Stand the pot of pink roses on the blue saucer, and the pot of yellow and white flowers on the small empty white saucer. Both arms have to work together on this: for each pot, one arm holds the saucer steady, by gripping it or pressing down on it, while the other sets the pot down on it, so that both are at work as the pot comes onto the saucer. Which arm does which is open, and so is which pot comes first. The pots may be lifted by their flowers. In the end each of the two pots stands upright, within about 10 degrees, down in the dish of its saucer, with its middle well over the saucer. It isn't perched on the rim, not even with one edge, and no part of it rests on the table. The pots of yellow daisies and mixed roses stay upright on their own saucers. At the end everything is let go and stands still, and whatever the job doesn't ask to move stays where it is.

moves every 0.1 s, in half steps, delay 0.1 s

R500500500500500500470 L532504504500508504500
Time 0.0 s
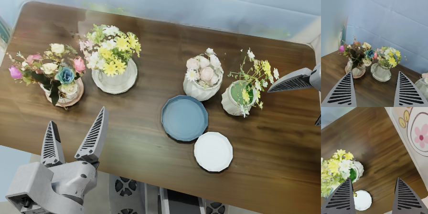C572 R586623293498600501580502440119e578471244 L461623284495538592593469518119e485578122

R500500500500500500470 L564510508500516506500
R500500500500500500460e532494496 L599516513499524510500e418510496
R500500500500500500472e540494497 L621520514499530512500e405524508
R500498502500500500484 L637520515499536514494
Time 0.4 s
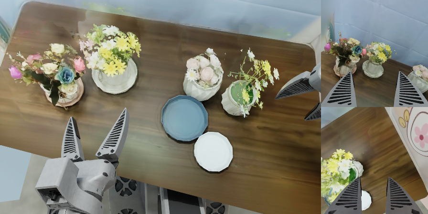C572 R586623293498600501580502440064e580471244 L475626285504539592596474507119e477580123

L635518519499534514494
L633520519497534514495
Re520498497 L631518519499534514500
Re522496497 L629518519501534514500
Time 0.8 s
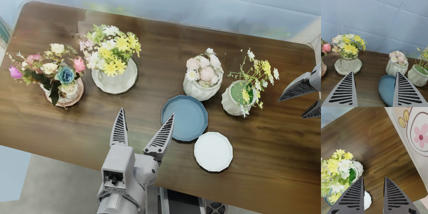C572 R586623292498600500580502440056e582470243 L500629288520541589597481487112e465589129

L627518519499532516500
L627518523499532516494
L625516524501532514494
L624516526501532514495
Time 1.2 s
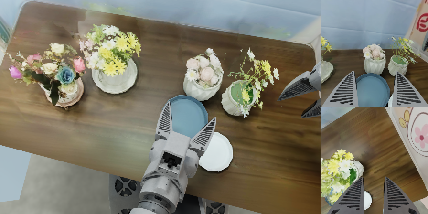C572 R586623293498600501580502440056e585470243 L530634291538545581592491462105e460607150

L623516524501532514500
L601510525501528514500
L581508523501522510500
L543500519502510506500e518516553
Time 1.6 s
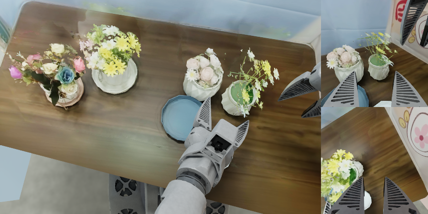C572 R586623293498600501580502440056e585470243 L554638294550550571582498443102e462618173

L511498511
hold
hold
hold
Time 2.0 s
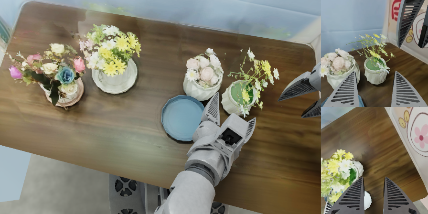C572 R586623293498600501580502440056e585470243 L557638296551550570581500441102e464620179

L513514513
L524526528
L533530540
L535530544
L533528544
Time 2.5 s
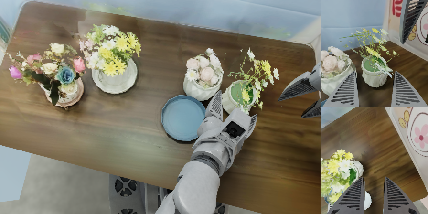C572 R586623293498600501580502440056e585470243 L561643299551551569581500441102e467620182

L529526542
L516512527502500498460
L505500512502500498460
L502496504502500498460
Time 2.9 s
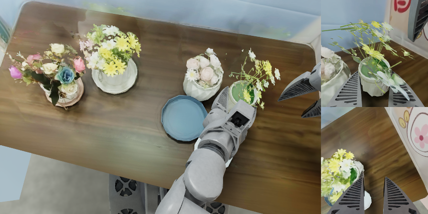C572 R586623293498600501580502440056e585470243 L566649306551551570581500441082e470621187

L502496502500500500460
L500498502500500500460
L500498502500500500460
hold
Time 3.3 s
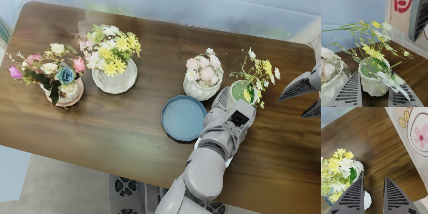C572 R586623293498600501580502440056e585470243 L566649307551551570581500441080e470621187

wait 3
L500474500
L500452500
L491440481
L478446462502502498490
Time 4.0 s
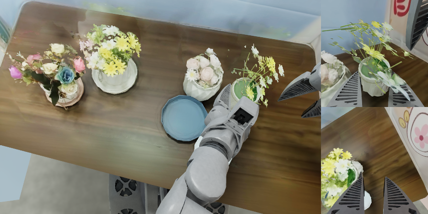C572 R586623293498600501580502440056e585470243 L566644307551551569581500441080e471621189

L464476433500504500490
L454502413500506502490
L448516402498506502490
L448514402498506500490
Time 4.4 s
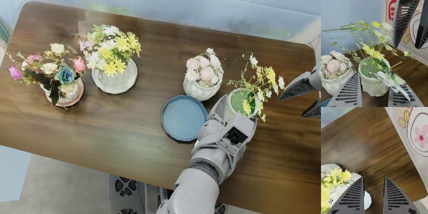C572 R586623293498600501580502440056e585470243 L560637296553550569579500439080e464620181

L453512401498508500490
L455512399500508500490
L464512411500506500490e439422396
L473512420498506500490e454426413
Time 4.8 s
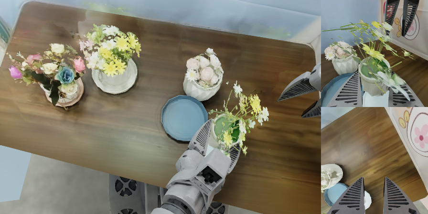C572 R586623293498600501580502440056e585470243 L548639276555550567577501436080e447609160

L485506453
L499502478
L502498496
L502496500
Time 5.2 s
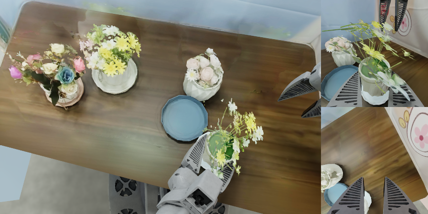C572 R586623293498600501580502440056e585470243 L545641269556551565576500435080e442600150

L502496500
L502496500
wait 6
R479518491496504506500
R459536483489506509500
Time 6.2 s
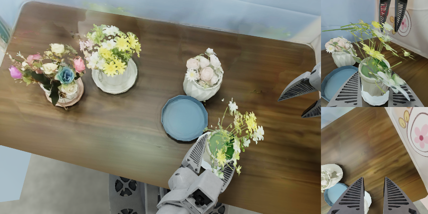C572 R585623292498600500580502440056e585471244 L545640269557550566576501434080e442600150

R432564469479510515500
R411584458473514520500
R405592449470514522500
R407592450470514522500
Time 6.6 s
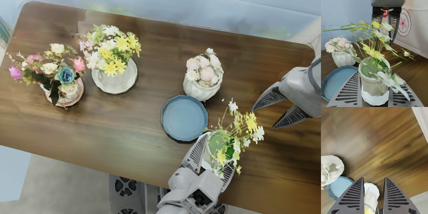C572 R571635287486598488574502433056e587479255 L545640269557550565575500434080e442600150

R423578455477510516500e479578569
R443562460483508511500e465562548
R462550467492504505500
R472542470
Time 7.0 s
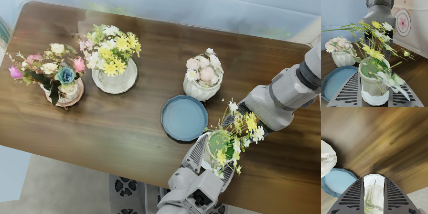C572 R557649280475594476570500428056e585492267 L545640269557550565575500434080e442600150

R483524483
R494510494e484508505
R498504500e488504501
hold
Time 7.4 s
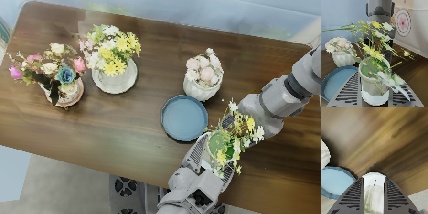C572 R554653277474593475569500428056e582495269 L545640269557550565575500434080e442600150

hold
hold
R500506502 L500504500
R502512502 L500508500
R502514502 L498512500
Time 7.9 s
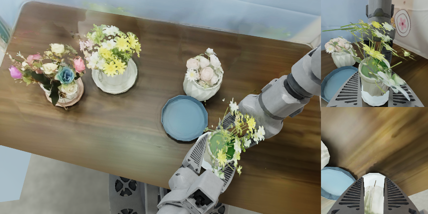C572 R554654277474593475569500428056e581496270 L546640269557550565575500434080e442600150

R502512502 L498512500
R502510502 L498512500
R504510502e488510505 L498512500
R504512502e486510505 L496516502
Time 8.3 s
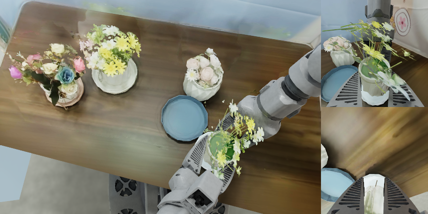C572 R554656277474593475569500428056e581497271 L546642268557550565575500434080e442600150

R504514502 L496520502
R504514502 L496522502
R504514502 L498520500
R504512502 L498518502
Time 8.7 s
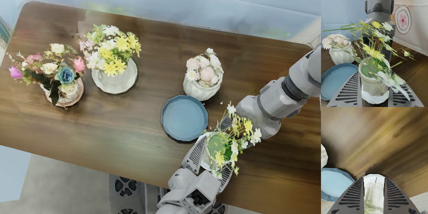C572 R554656277474593475569500428056e580498271 L546644268557550565575500434080e442600149

R504512504 L496516502
R504514504 L496514502
R504512502 L496512502e509500493
R504514502 L498510502e509500493
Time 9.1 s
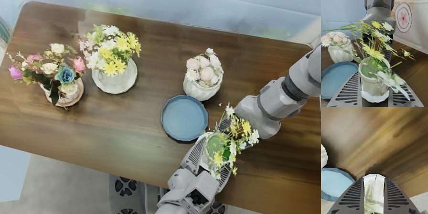C572 R554656277473593475569500428056e580498271 L546647268557550565575500434080e442599149

R504514504 L496510502
R504512504 L498506502
R504512502 L498504502
R504512502 L496504502
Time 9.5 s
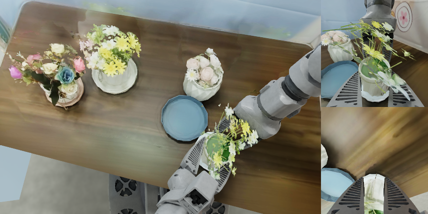C572 R554656277473593475569500428056e580498271 L546648268557550565575500434080e443599148

R504512504 L496504502
R504514504 L498504502
R504514502 L498504500
R504514502 L496504500
R504512504 L496504502
R504512504 L498504502
R504512502 L498504502
R504514502 L496504502
R504512504 L496504502
R504514504 L498504502
R504514502 L498504502500500500526
R504514502 L496504502500500500526
R504512504 L496504502498500500524
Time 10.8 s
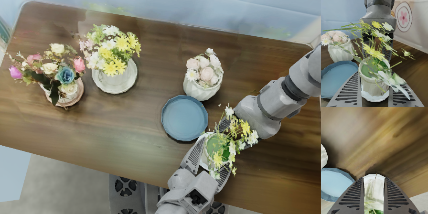C572 R554656277473593475569500428056e580498271 L546648268557549565575500434090e443599148

R504512504 L498504500
R504512502 L496506500
R504512502 L496504502
R504512504 L498504502
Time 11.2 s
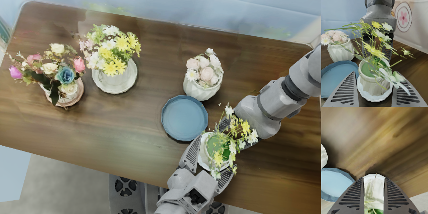C572 R554656277473593475569500428056e580498271 L546648268558550565575499434104e443599148

R508496507 L485490487
R511480511 L470476472
R528460528 L457460449
R539446545 L448450436
R535456571507514492510 L439460480502508496500
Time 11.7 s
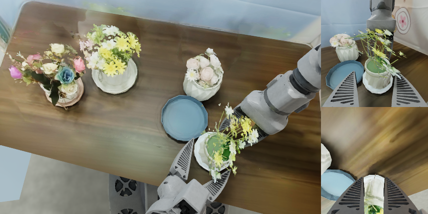C572 R556652278474593475569500428056e581496269 L540643265557549566576500435104e439592143

R526470588513526487510 L432474525507514490500
R519484573511522485511 L431488573511516489508
R513492551509516487506 L435498598511516487508
R506496526505508492500 L430498618515516487509
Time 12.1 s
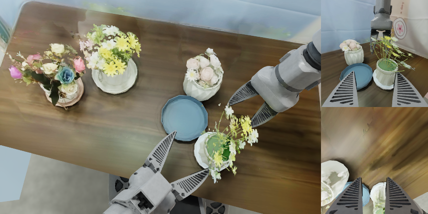C572 R562646294478596484558500418067e581491266 L526636269567542561568498427109e431583142

R504498506 L430496620515516489506
L443502626515516489507
L459508632515516489505
L506524617510510495500
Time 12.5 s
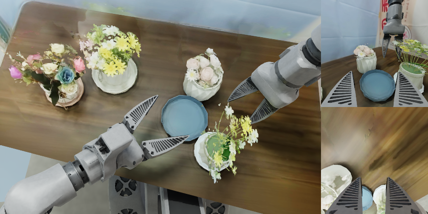C572 R562646296480597486556499417068e580490266 L515638291578530555558497419118e427596161

L547536603508502499500
L553532574
L540522555
L520510529
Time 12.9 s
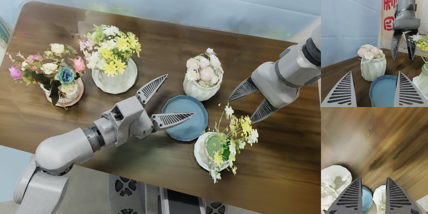C572 R563646296480597486556499417068e580490266 L523645307580526553555499417119e429605180

L503502514
L496502506
L498504504
L498504504
L496504504
L498502504
L498502504
L498504504
L498504504
L498502504
L498502504
L498504504
L515506515
L530508526
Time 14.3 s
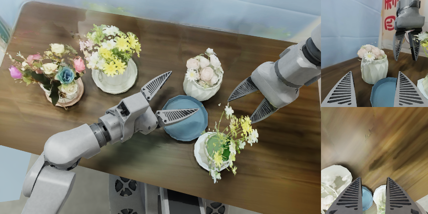C572 R563646296480597486556499417068e579490266 L525645309580526554556500417119e431607183

L542510535
L545510541
L543508541
L539506539
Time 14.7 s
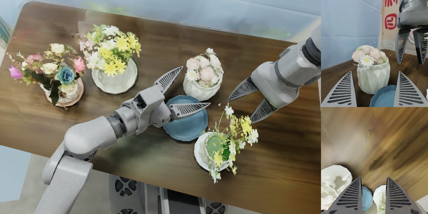C572 R563646296480597486556499417068e579490266 L535647315580526554555500417119e435610190

L520504523500500500460
L505502510500500500460
L498504504500500502460
L498504504498498502460
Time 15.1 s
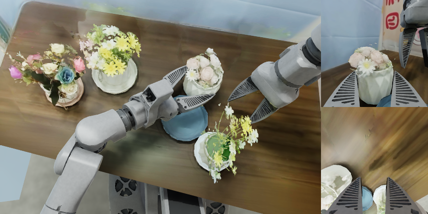C572 R563646296480597486556499417068e579490266 L539647319581525554555500417098e437612194

L498504502498498500460
L498504502500500500460
L500504502
L498504502
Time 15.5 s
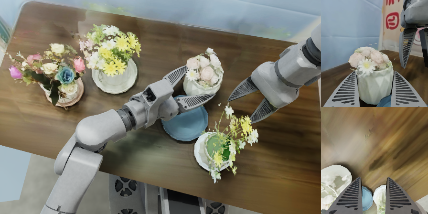C572 R563646296480597486556499417068e579490266 L539647319580525554555500417098e437612194

L498504502
L498504502
L500504502
L500504502
L498504502
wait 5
L500482500
L500460500
L491444483500502500490
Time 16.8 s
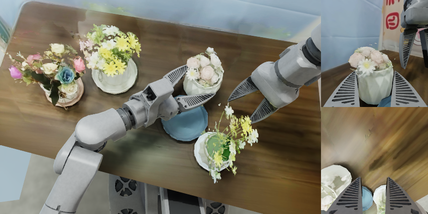C572 R563646296480597486556499417068e579490266 L539645319580526554555500417098e437612194

L482444467500506500490
L472474436500512500490
L464500415500514500490
L458514405500516502490
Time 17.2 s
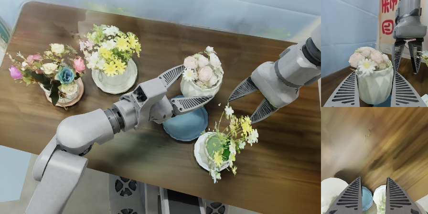C572 R563646296480597486556499417068e579490266 L534637311583526550551500414098e432608189

L460512405500518500490
L467510420500514500490
L472510436498510500490
L486504463498506500490
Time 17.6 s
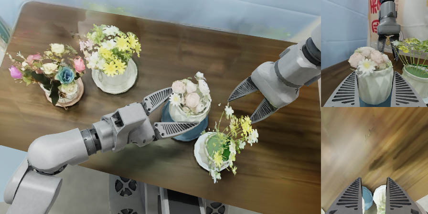C572 R563646296480597486556499417068e579490266 L526639295587526541543500409098e426603179

L497500486
L502496496
L502494498
L502494500
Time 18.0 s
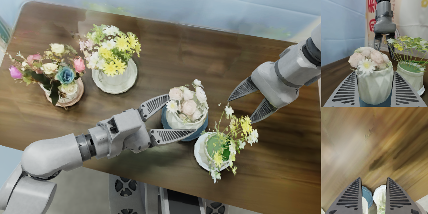C572 R563646296480597486556499417068e580491266 L525640292588527539541499409098e425601177

L502494500
L502494498
L502494498
L502494498
L502494500
L502494500
L500494500
L500494500
R477502508498500506500 L502496500
R455504515495500510500 L502496498
R420510523489500517500 L502496498
R398512527484500523500 L502496500
R410520520487500519500 L502496500
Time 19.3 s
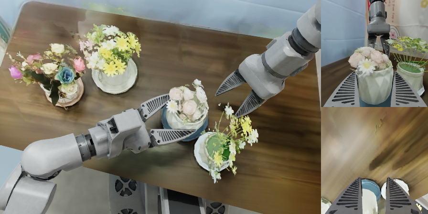C572 R551646301472594482556500417068e581496270 L525640292588527539541499409098e425601177

R433526506489500513500e484554529 L502496500
R455530491494500506500e465536516 L502496500
R470536476 L502496500
R485524483
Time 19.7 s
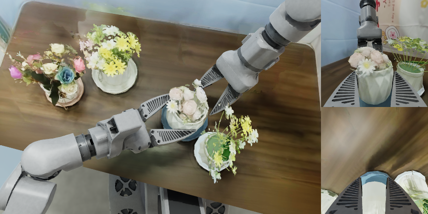C572 R539649303465591477555500417068e581505275 L525640292588527539541499409098e425601177

R495512492
R500504496
R500504498
R500504498
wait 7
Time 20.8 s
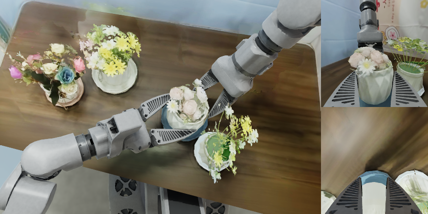C572 R537652301465591476556500417068e579506275 L525640292588526539541499409098e425601177

R502504498 L498502500
R502508498 L498506500
R504510498 L498508500
R504510500 L500510500
R504510500 L500510498
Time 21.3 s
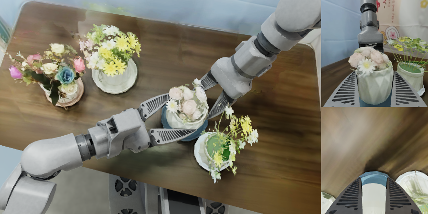C572 R537653301465591476556500417068e579507276 L525640292588526540541500409098e425601177

R504510500e486508501 L500512498
R504510500e486508501 L500516498
R504512500 L500520498
R504510500 L500522500
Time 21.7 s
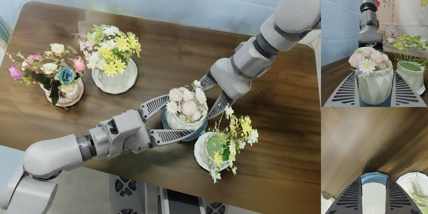C572 R537654301465590476556500417069e577508276 L525642292588526539541500409098e425601178

R504510500 L500520500
R504510502 L500518500
R504510500 L500516500
R504510500 L500514498
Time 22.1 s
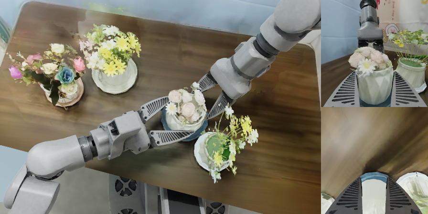C572 R537654301465590476556500417069e577508276 L525645292588526539541500409098e426602178

R504510500 L500514498
R504510500 L500512498
R504510500 L500510500
R504510500 L500508500
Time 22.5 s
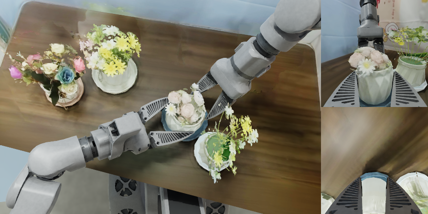C572 R537655301465590476556500417069e577508276 L525646292588526539541500409098e426602178

R504510500 L500508498
R504510500 L500508498
R504510500 L500508498
R504510500 L500508498
R504510500 L500508498
R504510500 L500506498
R504510500 L500506498
R504510500 L500506498
R504510500 L500506498
R504510502 L500506498
R504510502 L500506498
R504510500 L500506498
R504510500 L500504498
R504510500 L500504498
R504508500 L500504498
R504508500 L498504498
R504510500 L498504498
R504508500 L500504498
R504508500 L500504498
R504508500 L498504498500500500524
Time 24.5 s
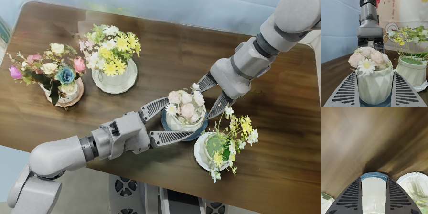C572 R537655301465590476556500417069e577508276 L525646292588526539541500409098e427603178

R504508500 L498504498500500500524
R504508500 L500504498500500500522
R504508500
R504510500 L500496502
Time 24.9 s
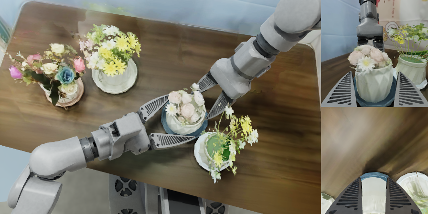C572 R537655301465590476556500417069e577508276 L525648292588526539541500409119e427603178

R504510500 L500496502
R504510500 L500494500
R508492505 L477492490
R514474507 L453490481
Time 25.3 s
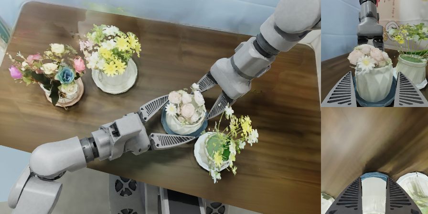C572 R537655301465590476556500417069e577508276 L525648292588526539541500409119e427603178

R527444516502500496500 L430480471
R534424526504500494500 L420470463
R530426526506500494500 L434466465
R526436524506500496500 L450464469
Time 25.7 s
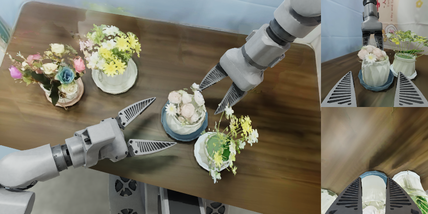C572 R542645304468592477556499417069e578502273 L510644286588526540541500409119e422596172

R515462513 L473476482e479470489
R506484504 L495490492e484482501
R502494498 L500496498
R502496500 L500494502
